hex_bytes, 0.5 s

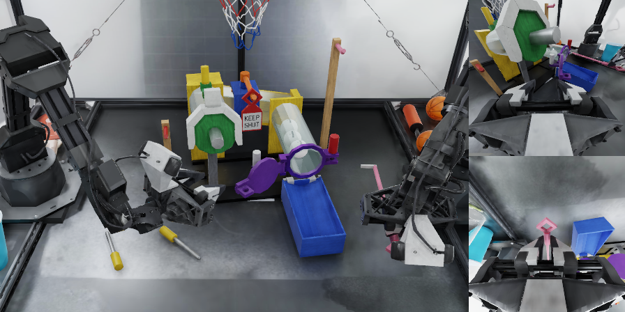R 293 645 644, 3 94 34, -100 0 8, 14. L -48 599 738, 65 20 73, 74 1 -67, 50. Camera 729, 0 59 81, 100 0 0

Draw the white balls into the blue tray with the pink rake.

A398D96377AB8096EDFFF8008008008008008005A2
